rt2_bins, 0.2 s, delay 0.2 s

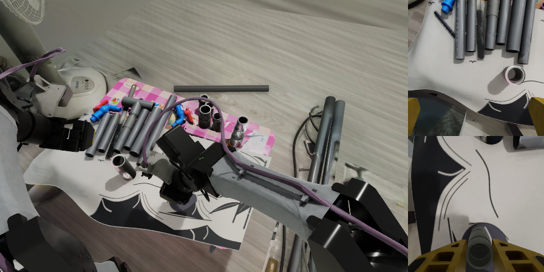R 236 147 85, 11 46 -88, 97 -24 0, 21. L 276 378 224, 46 1 -89, -2 -100 -1, 94. Camera -11 32 701, 56 7 -83, 12 -99 0

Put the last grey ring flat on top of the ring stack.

0 128 128 129 129 129 128 152 128 128 128 128 128 128 0
